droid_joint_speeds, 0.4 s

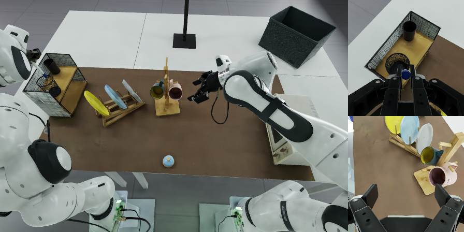R joints 35 -25 -4 -127 39 131 -62, 427 -36 388, 19 68 -71, 97 -26 1, 88. L joints 22 -13 5 -112 4 138 -6, 549 716 426, 54 34 -77, 55 -84 2, 15. Camera -99 23 1020, 53 2 -85, 4 -100 1

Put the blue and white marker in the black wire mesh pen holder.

[0.00, 0.00, 0.00, 0.00, 0.00, 0.00, 0.00, 0.00, 0.02, 0.12, 0.07, -0.12, -0.07, 0.25, 0.11, 1.00]
